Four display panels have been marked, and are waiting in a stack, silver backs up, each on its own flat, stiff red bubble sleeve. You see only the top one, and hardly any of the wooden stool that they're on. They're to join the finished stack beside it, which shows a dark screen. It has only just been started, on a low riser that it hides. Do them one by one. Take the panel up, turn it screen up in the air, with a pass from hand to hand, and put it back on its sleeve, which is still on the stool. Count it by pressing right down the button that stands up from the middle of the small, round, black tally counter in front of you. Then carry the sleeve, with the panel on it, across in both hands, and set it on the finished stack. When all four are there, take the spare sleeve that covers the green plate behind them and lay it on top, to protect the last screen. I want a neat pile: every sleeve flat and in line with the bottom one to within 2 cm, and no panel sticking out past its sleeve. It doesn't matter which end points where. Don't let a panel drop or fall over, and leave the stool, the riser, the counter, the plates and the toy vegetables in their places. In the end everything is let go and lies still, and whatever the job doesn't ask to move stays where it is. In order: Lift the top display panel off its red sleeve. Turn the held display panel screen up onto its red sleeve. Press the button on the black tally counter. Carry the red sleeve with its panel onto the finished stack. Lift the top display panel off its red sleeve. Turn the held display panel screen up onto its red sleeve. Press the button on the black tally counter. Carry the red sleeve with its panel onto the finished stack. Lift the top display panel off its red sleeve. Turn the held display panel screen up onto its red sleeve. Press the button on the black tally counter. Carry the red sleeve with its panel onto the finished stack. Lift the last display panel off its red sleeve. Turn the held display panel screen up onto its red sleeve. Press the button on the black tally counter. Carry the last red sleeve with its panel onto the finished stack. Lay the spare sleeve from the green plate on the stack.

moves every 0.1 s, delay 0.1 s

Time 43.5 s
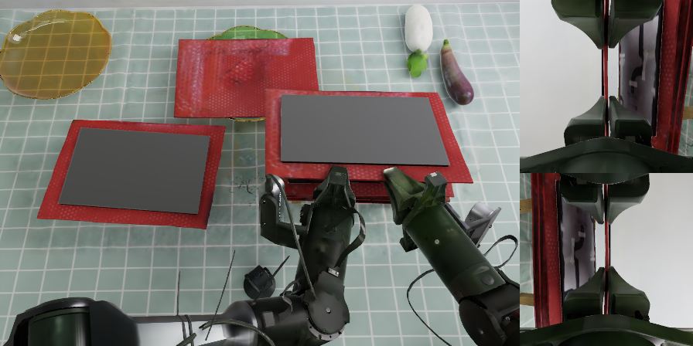C565 R545651321463524590501404527003 L527652323522527594498596473003

R445489508504502500498 L442494509503501500497
R435491509504503500498 L434496510504502500497
R422496509504503499498 L421499511504502499497
R413499508504503499498 L413502510504502500497
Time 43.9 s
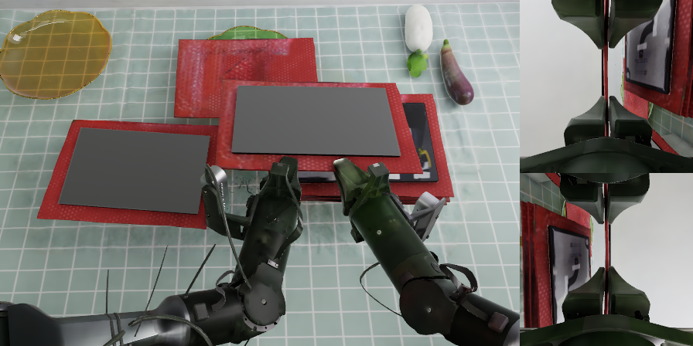C565 R526649324463523590501403525003 L507650326523525594498597475003

R406505507504503500498 L406508510504502500497
R403510507504502500498 L402513509505502500497
R404517505504502500498 L405519506505502500497
R406521503504501500498 L417517505505502499497
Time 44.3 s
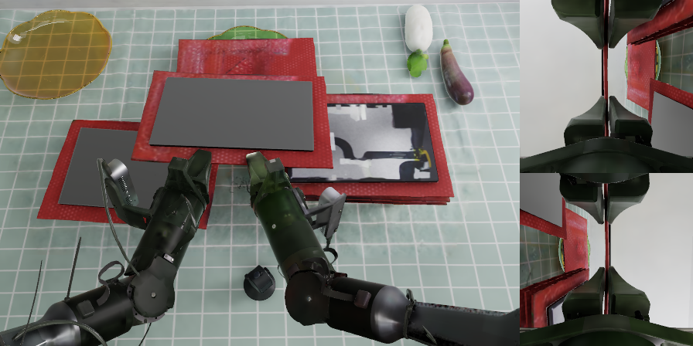C565 R494652328465519592501402521003 L476652330525521595498598479003

R439515500503501500498 L441515500503502500497
R447517497 L451515500503502499497
R467511497 L468511498502502498497
R456516496503500499498 L458517497503502498497
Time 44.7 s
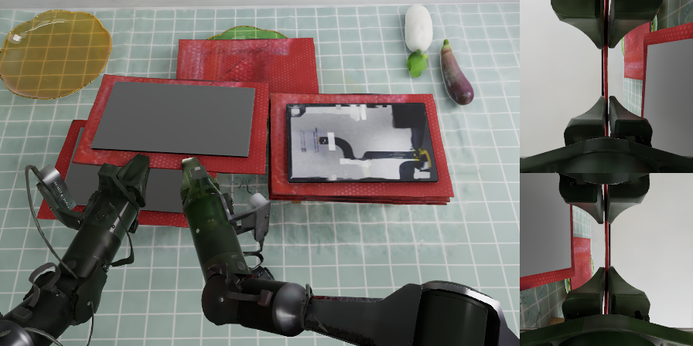C565 R472658329467518593503402520003 L454658331526520595497598480003

R455519496504500499498 L456520496504502498497
R452523495504500498498 L454525495504502497497
R465520494503500498498 L468521494503502497497
R476515494503500498498 L478515494503502496497
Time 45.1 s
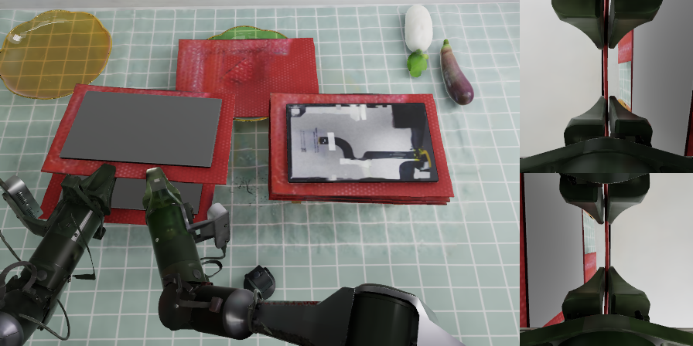C565 R458666329466516593503402518003 L440666331526519595496598481003

R487506496503500498498 L488506496503501496528
R493502497503500498498 L495502496503500496528
R497498497503500498498 L497501496502499497519
R498493498504500498498 L497504495500498498500
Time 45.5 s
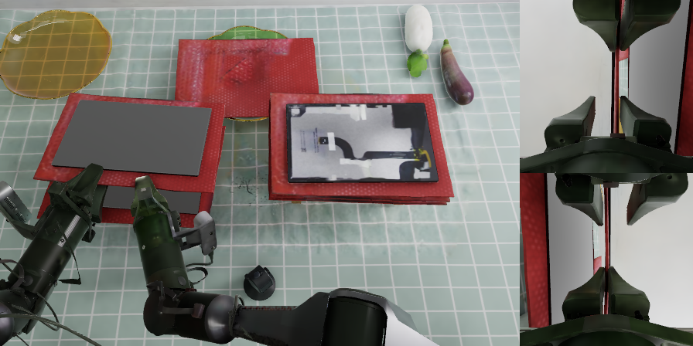C565 R453671328467517593503402519003 L436667330529516594497599484029

R498491498504499498498 L496504488499495498500
R498492498504499498498 L495503481499493498500
R499492498504500499498 L495502477499491499500
R500492499503500499498 L493502478499490498500
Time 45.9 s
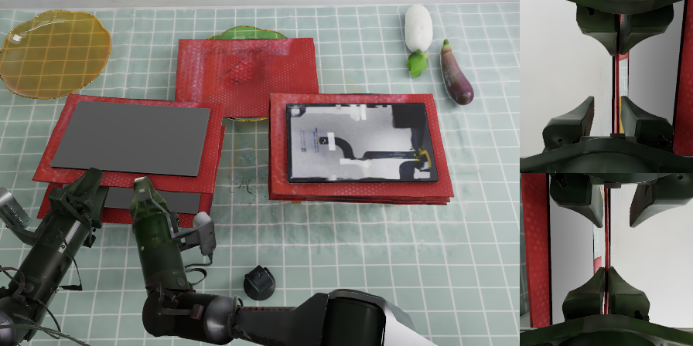C565 R453671327467517593502402518003 L436667327527515595496599485030

R500492500503500499498 L493504484498491498500
R500494500503500499498 L493505490498493497500
R501494501 L494505494499495497500
R501495501 L495506495498496497500
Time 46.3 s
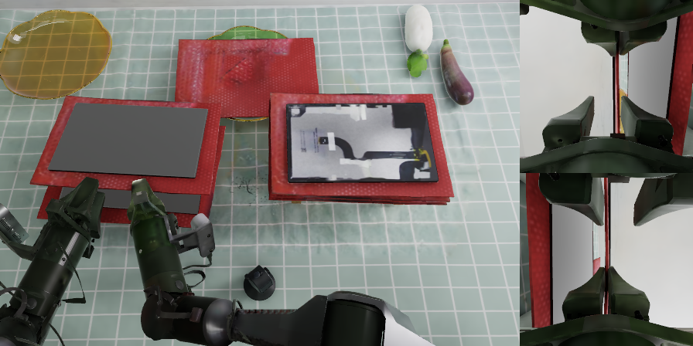C565 R452670327466516593501401517003 L436666324522515596496599485030

R500496501 L495507496498497497500
R500498500 L496507496498497497500
L496506497499497498500
L497504498
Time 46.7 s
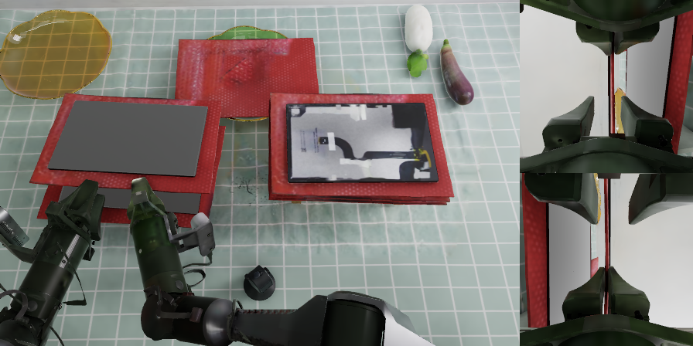C565 R453669327466515593501401516003 L435667323520516597498599484030

L498501499
hold
hold
hold
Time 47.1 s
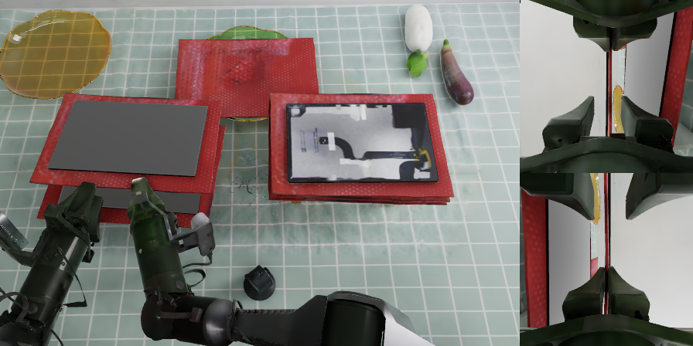C565 R453669327466515593501401516003 L435667322519516597499599484030

R500499499 L500494501500499500500
R500499498 L500486502500497500500
R499501490499500500498 L498471504501493500500
R498503483498500500498 L496457508502489499500
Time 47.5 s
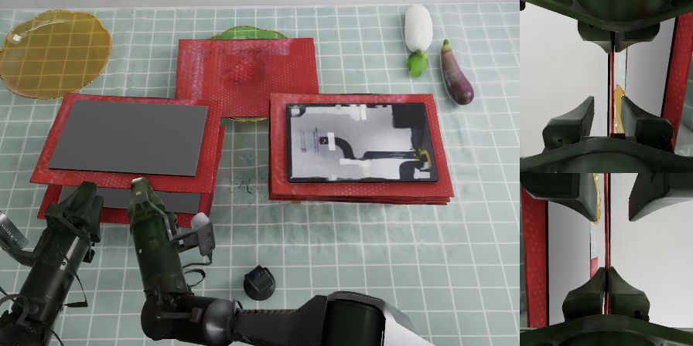C565 R453669327467514593501401515003 L435665322518516597499599484030

R498509480497500500498 L494459508501488499500
R498516478496500500498 L493468506500489498500
R501520485496500499498 L495482503500493499500
R503523492496501499498 L498490501500497499500
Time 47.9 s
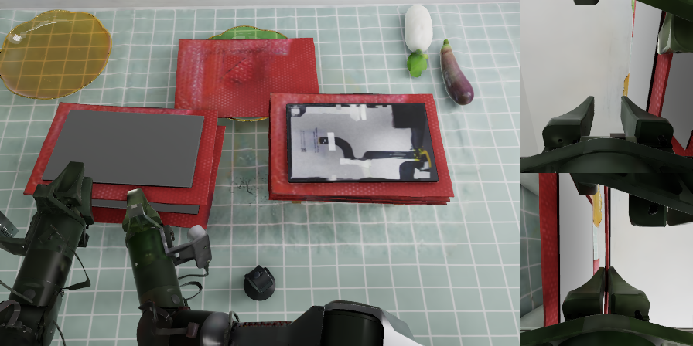C565 R451670321466515593501401516003 L433655325506515599500599485030

R503521497495500499525 L500492500
R503519500494500499525 L502492500
R503520500487497501517 L502492500
R502523501481493502500 L503492500
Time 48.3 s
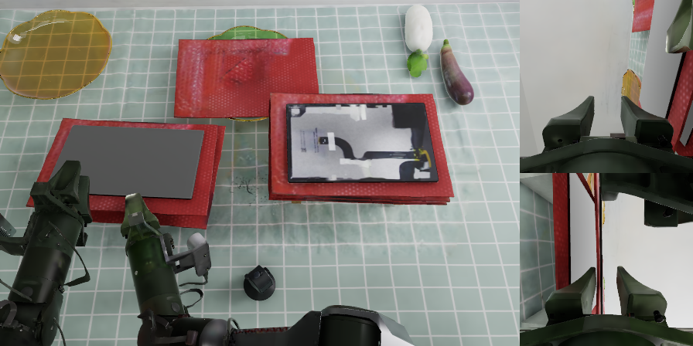C565 R451672319465516592502402518026 L433654325504515599501599484030

R501526501475491503500 L502494500
R501528500473490503500 L501496500
R500527497477492502500
R500524494483495501500
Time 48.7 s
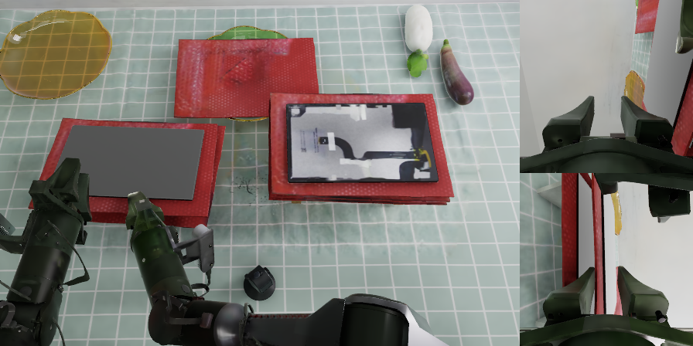C565 R451674320456532584504407537027 L433653325505514599501599486030

R499521488488497500500
R498519483491498499500
R497514478493498499500
R496509474494498499500
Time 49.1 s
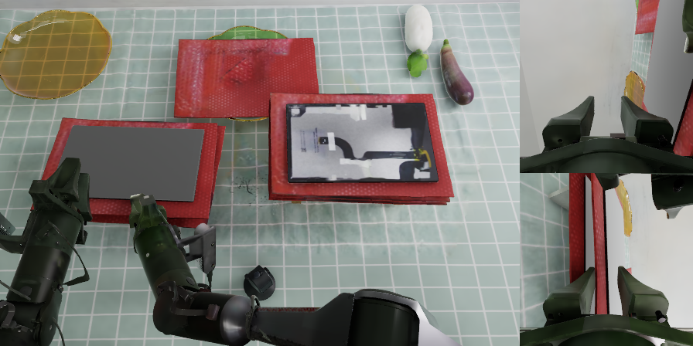C565 R451676319455538581506411545027 L433653325505514599502599486030

R501492476497493497500 L500500501
R507477482500489495500 L501499502
R521466495505479487505 L507494509499503507500
R532467505509470480505 L513491515496505515500
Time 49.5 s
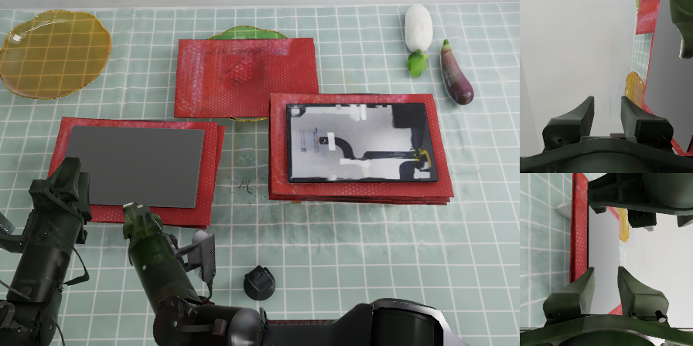C565 R452667313450537578501410543028 L434652326505514599500599486030

R548476518514467474506 L528490522493512525510
R558483524516467471500 L540494527488517533510
R566493527517470470506 L554500527486523536512
R570499529516473470500 L563503526486527537507
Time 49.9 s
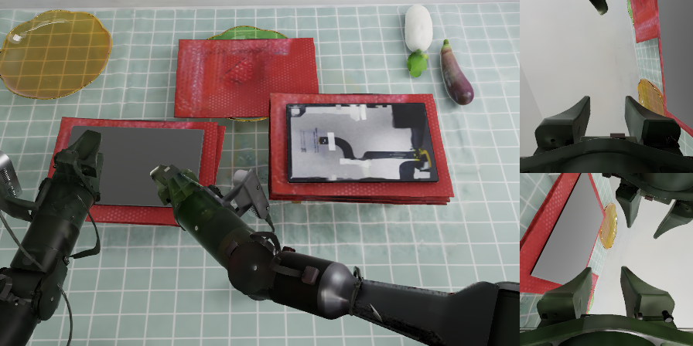C565 R469652322436537567468408521036 L444645333515521597471594484041

R572507530514477471505 L571508524487531535509
R573513530512480471500 L565512521489528532507
R547516515506486480500 L551511514492525524500
R547519515504487481500 L557513514494528521507
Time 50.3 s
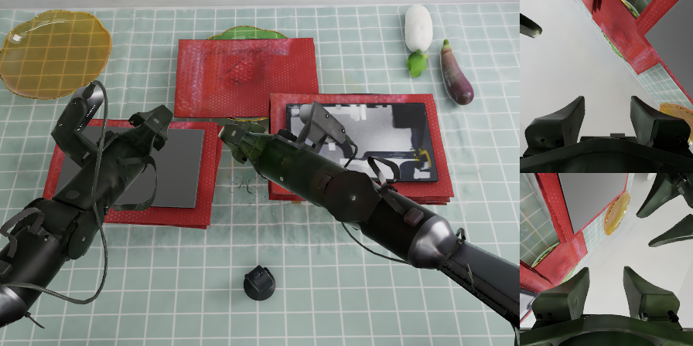C565 R494647336435543563440420493041 L465646341531542585434574488052

R554521520504486479500 L572513516494535522506
R569524528504484475507 L586515518496541522509
R573524532504482474507 L588517517498544522507
R571526532503478474507 L587520515501545519510
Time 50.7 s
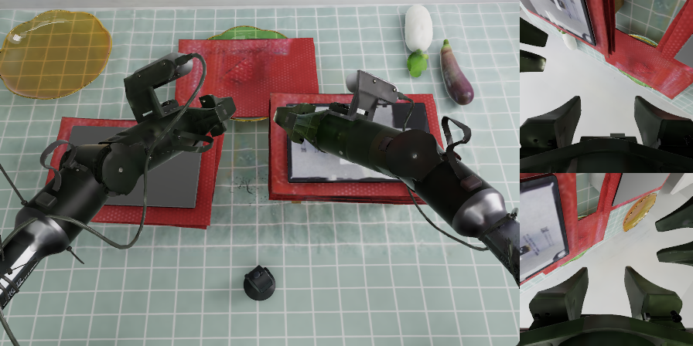C565 R515650346440552560424438478046 L487648347549555568418555514063

R569532531500475473500 L586522513504546516507
R566539528498470474505 L583523511507547512509
R563543525496467475500 L580524510510548508507
R550542517494470481500 L573525508514547504510
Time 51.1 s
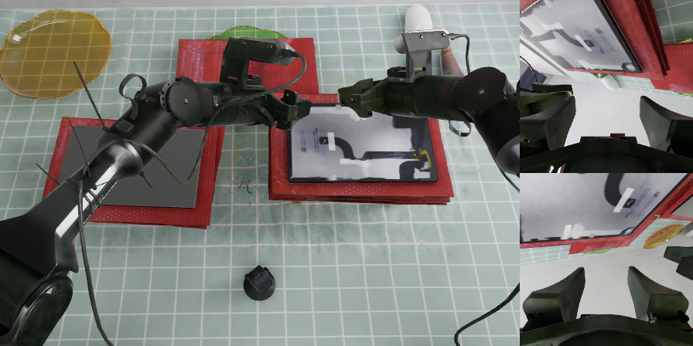C565 R540656360446567551417468454053 L515654354567562541428538558075

R537538510492476487500 L568525506516546500507
R517527500492485495500 L559525505517542497509
R503518494493491500500 L552525503518538494506
R495512491493495503500 L537520500513527495500
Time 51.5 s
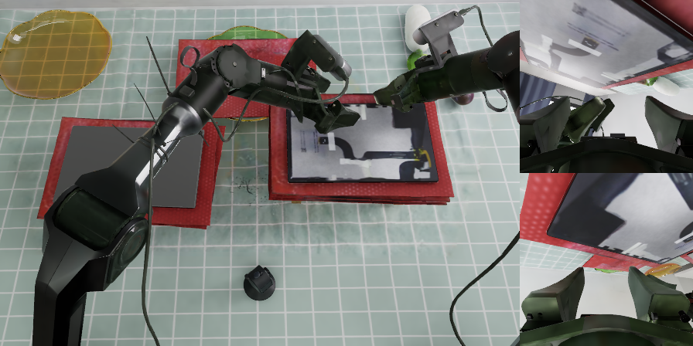C565 R554664366449577538425482437054 L536662358580558516465523591087

R493510491493496504500 L525515497508517496500
R493510491493497505500 L514508495502509497500
R493511491493498505500 L509503495499505497500
R494508493494498504500 L506501495498503498500
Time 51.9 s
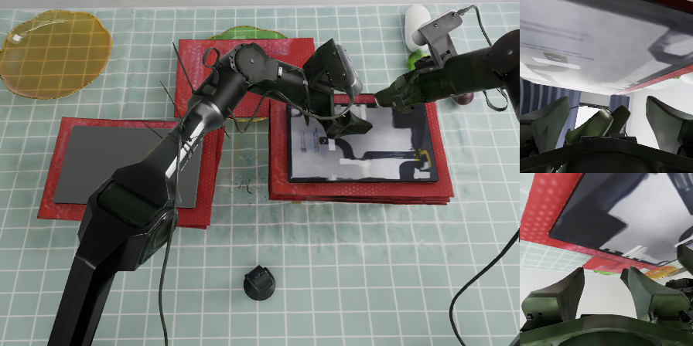C565 R554665366448578536426481435054 L543667359584554507484513598088

R496505495496499503500 L504502495498502498500
R497503497498500502500 L504503496498501499500
L504504496497501499500
L503504496
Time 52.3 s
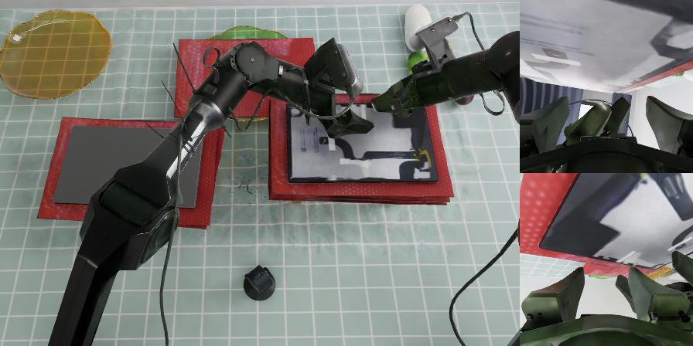C565 R553667364446578532428476435054 L543666359585553506485513598088

L502503497
L501501498
hold
hold
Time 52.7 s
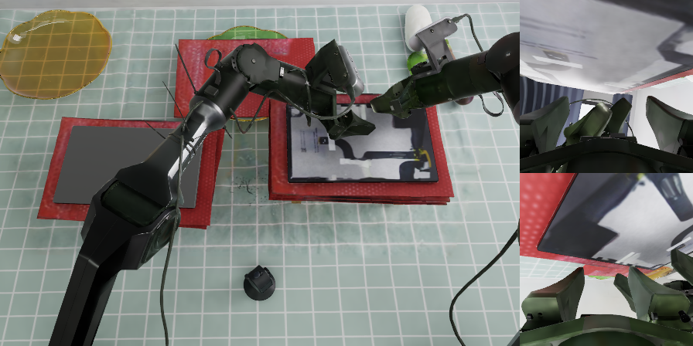C565 R553667364445578532428475436054 L544667358585552505485515598088

hold
R500501500 L500503500
R500503500 L499505500500501500500
R500508500 L499509499500503500500
R501511502 L499514499500503500500
R501512503 L498516500500503501500
R501512504 L498516501
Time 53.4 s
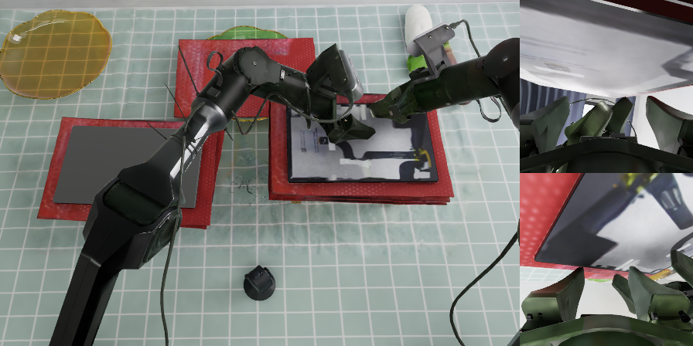C565 R552670363445578531428475435054 L544669357585552502488516598089

R501510504 L498512498500502500500
R501508503 L498508495
R501505503 L498507487500502500500
R501505503 L498507480499502501500
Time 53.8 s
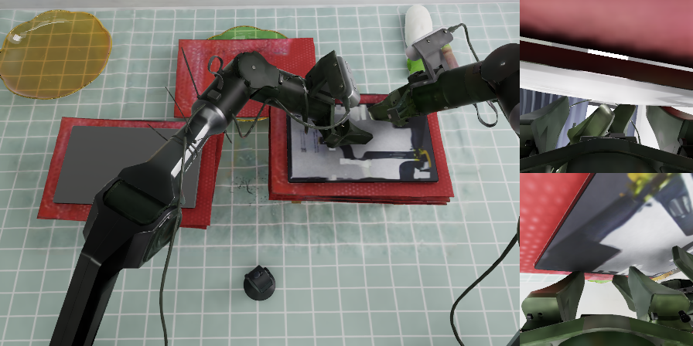C565 R552671363445577532428475435054 L544672357586551501490515598089

R501505503 L498507473499504502500
R501504503 L499507469499504502500
R501505502 L500505466499506502500
R501504502 L500504465498507502500
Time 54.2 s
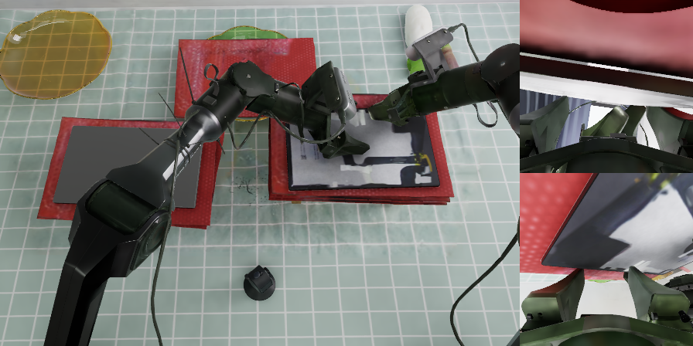C565 R552671363445577532428475435054 L542672351586551501491513599089

R501504502 L501503472498506502500
R501504501 L502503478498505501500
R501503501 L502503483498504501500
R501503501 L502503486498503501500
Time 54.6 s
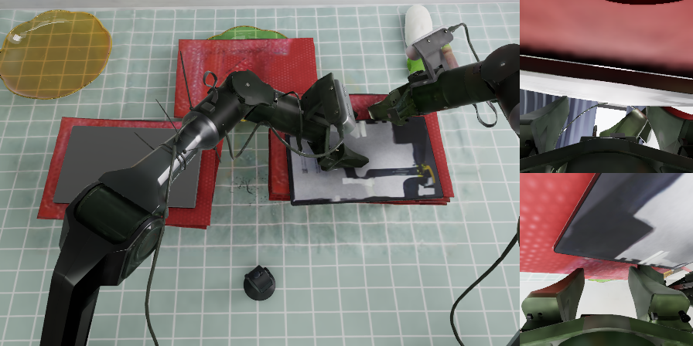C565 R552672364445577532428476435054 L542672346586552498494513599089

R501503500 L502503488498503501500
R501503500 L502503489498503501500
R501502500 L502503489498503501500
R500502500 L502503489498503501500
R501502500 L502503489498503501500
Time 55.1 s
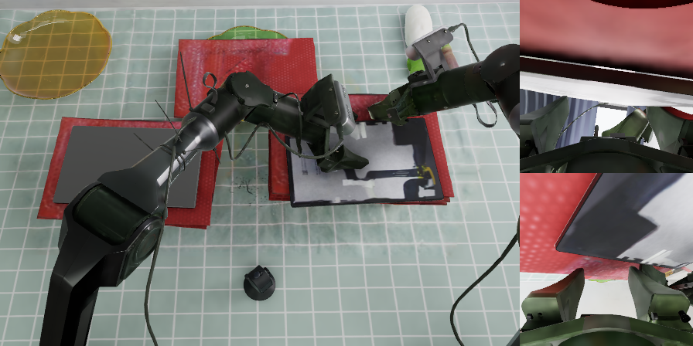C565 R552672364445577532428476435054 L542672345586552498494514599089

R501502500 L502503491499503501500
L502503493
L501503494
L501502496
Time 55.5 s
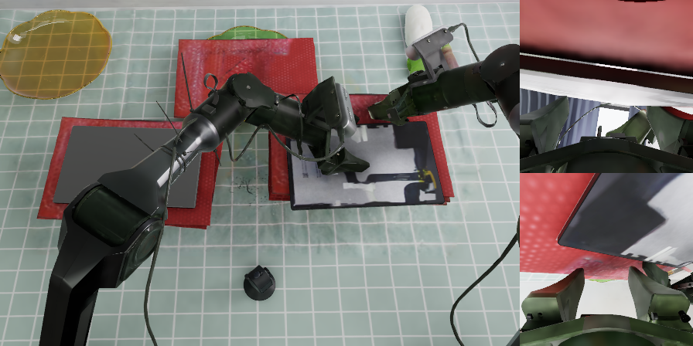C565 R552672364445577533428476435054 L542672344585552496496514599089

L500502497
L500502498
L500502499
L500502499
L500502499
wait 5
L500501505
L500500509
R500500500 L499491515
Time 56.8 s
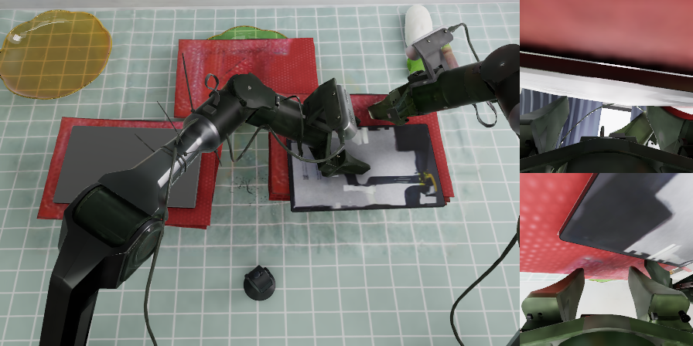C565 R552672364445577533428476435054 L542672343585552494498514599089

R500499500 L498482521
R500492500 L494470518496490500500
R500485500 L489459516493482499500
R500480499 L486455511487468497489
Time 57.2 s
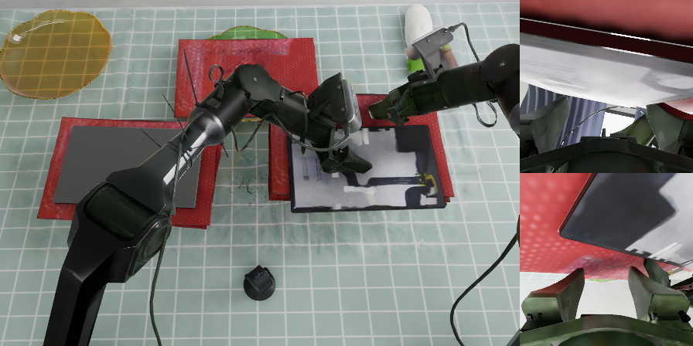C565 R552672364445577533427476436054 L543670342583555490498522598089

R499477497 L484455508482459495489
R498478496 L482459506480451492486
R497480495 L480463506479448490491
R493483496501497501500 L477466503480447487489
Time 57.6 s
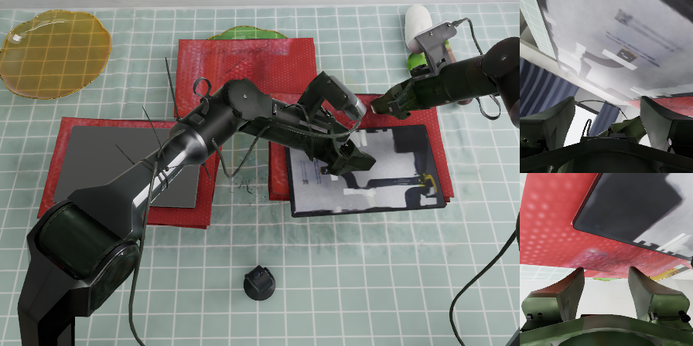C565 R553670366447578533426476437054 L539663336582557506464544582073

R489485497501496500500 L475467500480447484492
R480487498502494498507 L473470496481448479489
R472489499503493497507 L471471494482448476492
R466489500504492497507 L469475492483450472489
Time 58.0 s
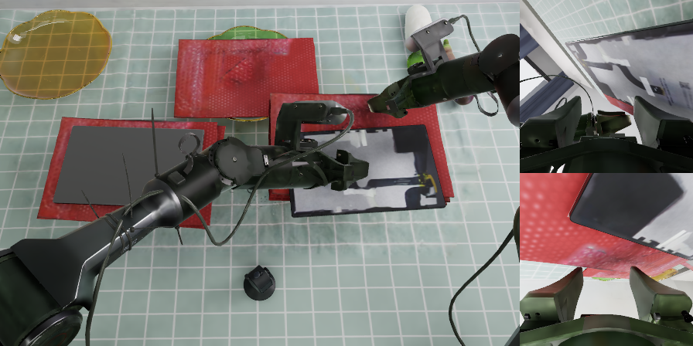C565 R551670366447579532427477436058 L534660326578554532437566540058

R465489502505492497500 L470477492484452471492
R476487503505494498500 L474477502491464476500
R477487504505495497500 L474481501492465472492
R473488504505494497500 L474483496492463468492
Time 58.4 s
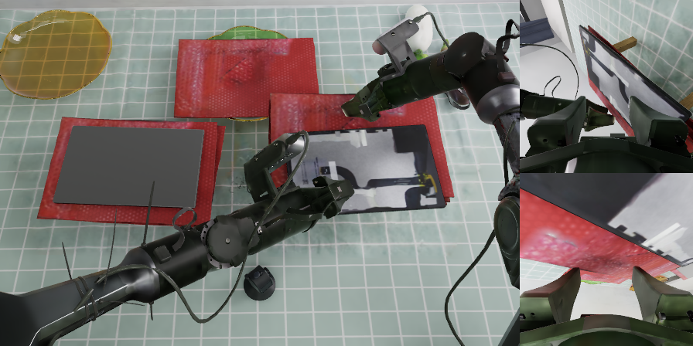C565 R541671366447580530432481429063 L528660317570548552445583497047

R471488505505494496507 L476488492492462463488
R468488504505493496507 L477491493493462461492
R475487503505495498500 L480501502496468467493
R483486502504496499500 L484510508499474474500
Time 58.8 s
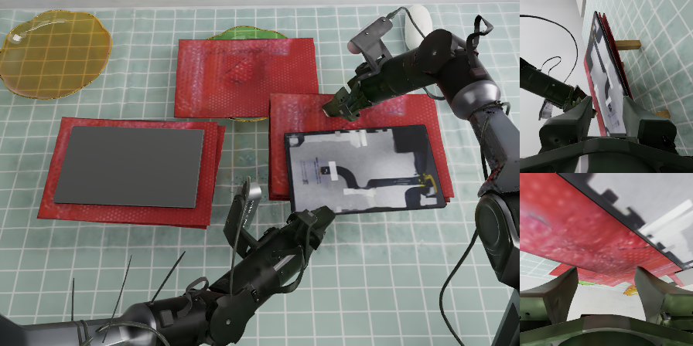C565 R533673368450581529435486425070 L523663307563536568478593471033

R491485501503498500500 L488517514502482485500
R496484501503499500500 L491517516505488491500
R498484499 L494505517507492494500
R497484499 L495496516507494494500
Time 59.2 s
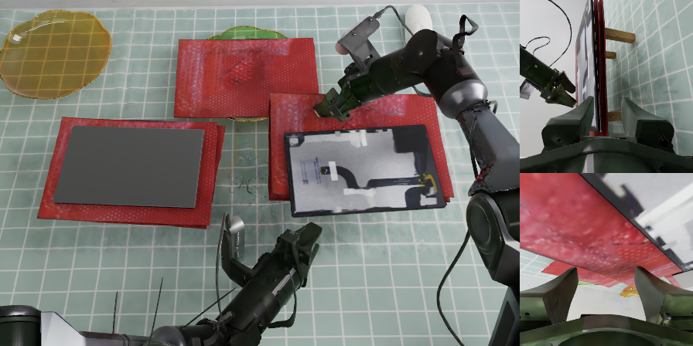C565 R530673369450582529437488423070 L521675306557533575495593463031

R497484499 L495487516507495494500
R497484499 L496483516507495495500
R498485498 L496481516508495496500
R498488498 L495481517508494496500
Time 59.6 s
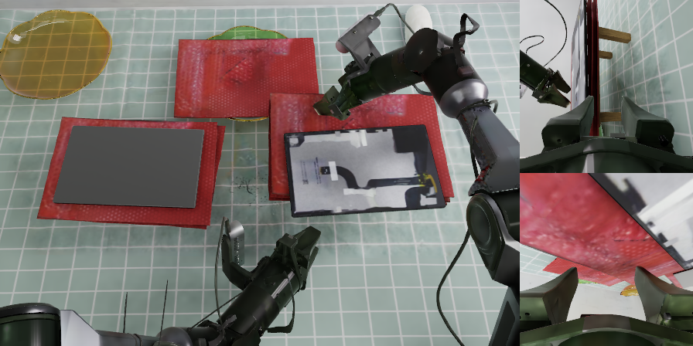C565 R530672369450581530437489423070 L521677306557533575496593463031

R499492497 L495481517508494496500
R499496497 L495481517507494496500
R500500498 L496483514506495496500
R500501499 L498487511505497497500
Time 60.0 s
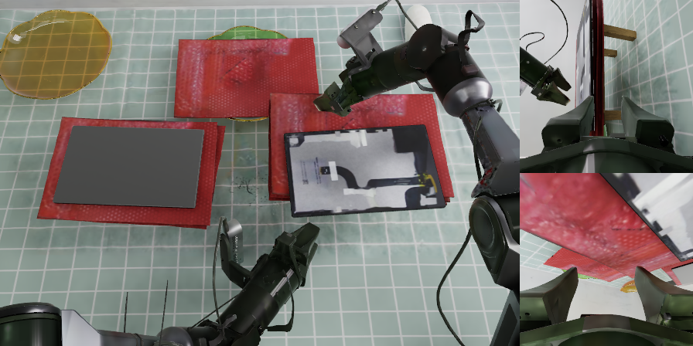C565 R530669369450581531437490423070 L520675307556530577498594466031

L499491507503498498500
L500495504
L501498501
hold
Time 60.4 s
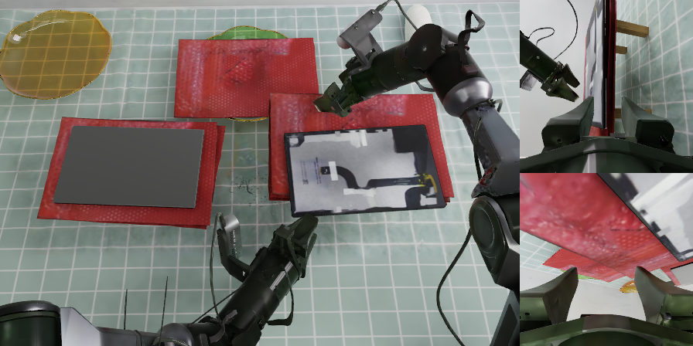C565 R530669369449581530437489423070 L520673310555526580501595469031

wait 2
L502501502500499500500
L503502504
L506503509500497500500
L507504515500497500500
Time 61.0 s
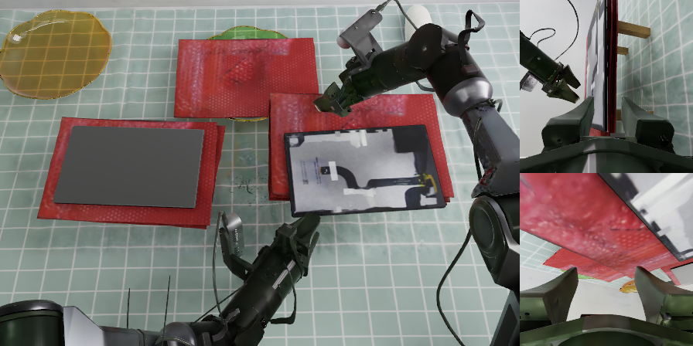C565 R530669369449581530437490423070 L521673311554525580501595469031

L508504518
L506505520
L506505516
L506506511
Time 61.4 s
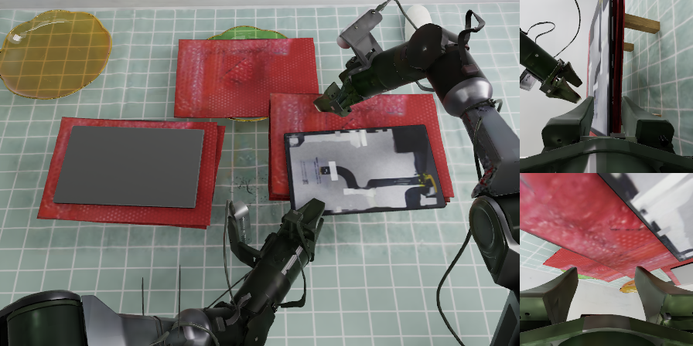C565 R530669369449581530437490423070 L523673317552524582502596471031

L505503505
L503500501499501500500
L502494498501500500495
L502488498503500501495
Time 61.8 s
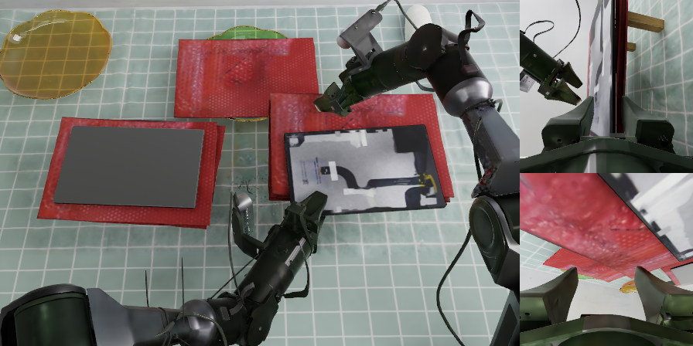C565 R530669369449581530437490423070 L524673319552524582502596471030

L501483498504500501494
R500501500 L500479498505500500500
R500504500 L500478498504500498500
R500508500 L501480498504500497500
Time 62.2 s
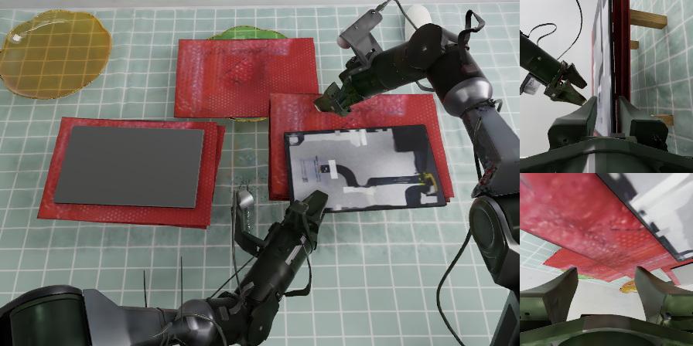C565 R530669369449581530437490423070 L524671320551522583498597475023

R500512501 L501484498503500497476
R500516502 L501487498502500497476
R500514503 L500487498501500496490
R499511503 L499495495499501498495
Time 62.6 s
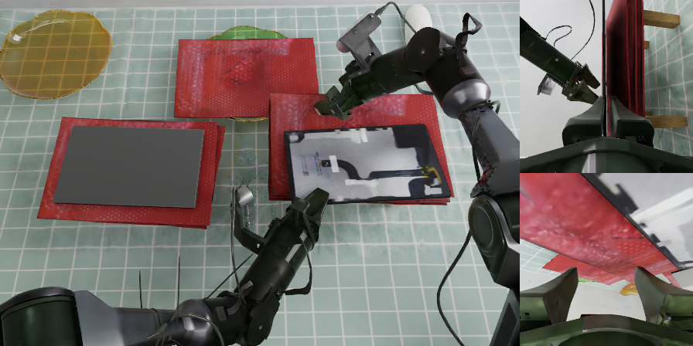C565 R530672369450581530437490423070 L524667320551518584499598479005

R499507501 L491490487498505498495
R498504499 L482485478498508498495
R498503494 L469483468498512498495
R498501490 L461481462499514498495
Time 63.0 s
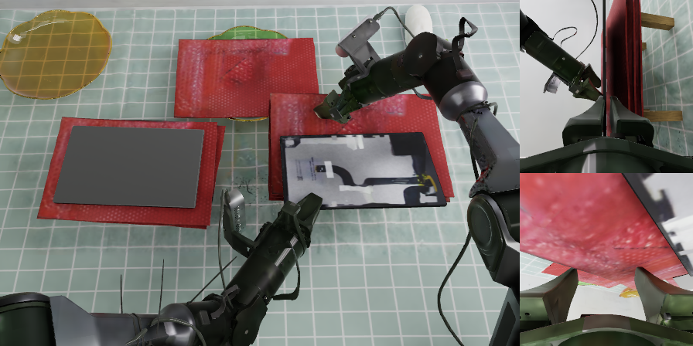C565 R531674369450582530437490423070 L520665316555521581498597477005

R498500485 L463483465500513497495
R498500481 L467485472501510497495
R498500480 L480487484501505496495
R497501479 L489488492501502496495
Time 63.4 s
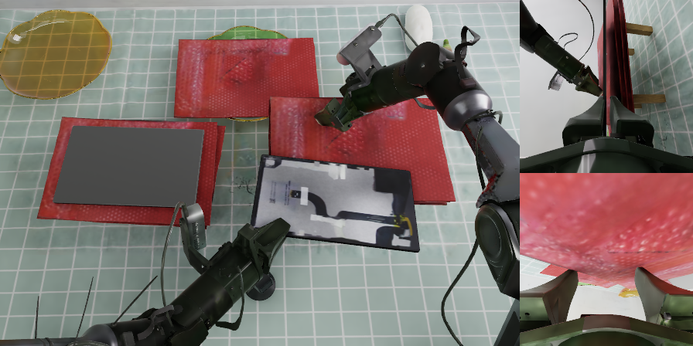C565 R531674364450581531437490423070 L508663306565523572493597476005

R497501481 L496489497501501496495
R497502482 L498489499501500496495
R498502486 L499489499501500496495
R498502490 L499489500501500495495
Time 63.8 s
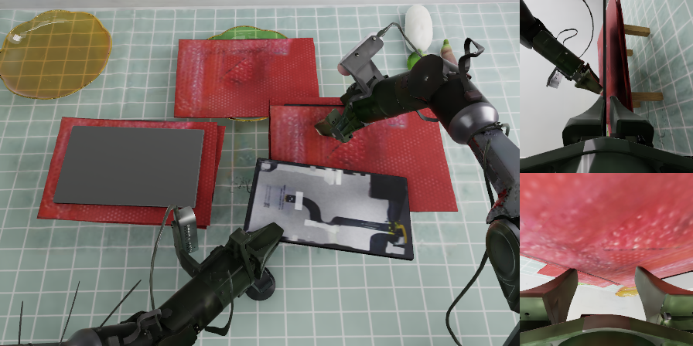C565 R530673359450581531437491423070 L507663304566523571493597475005

R501496494 L499489500501500495495
R504489496 L499491500501500496495
R512477496506502500461 L494493502502498498495
R519465496515503499461 L490494503502497500495
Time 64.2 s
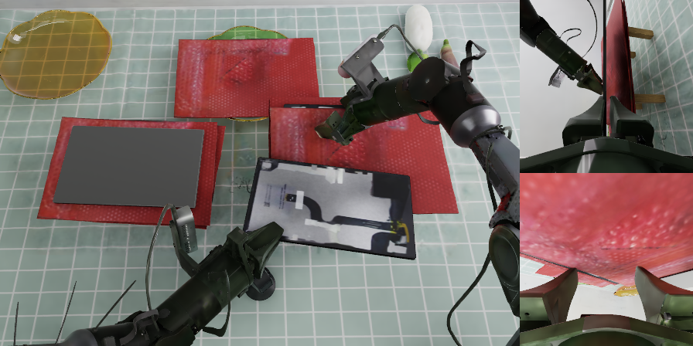C565 R530672357450581531437491423063 L507661304567521571495597475005

R528455492531507495475 L472491510505493504495
R532451488543509492494 L456487518506489507495
R529451480550510487500 L445481528508485511495
R526451475553510484500 L443478534508482514495
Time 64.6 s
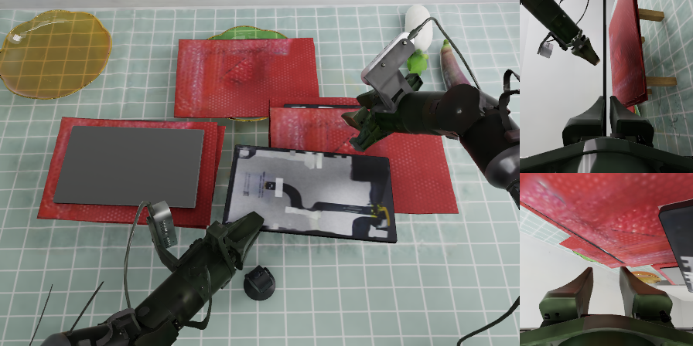C565 R538658353457569558433519428032 L497656308561518577494598481005

R518456468552509479500 L453471541509482515495
R515461464551509475500 L463463547509482515495
R507470464546509470500 L483457549508484513495
R501478464543510466500 L498456549508486512495
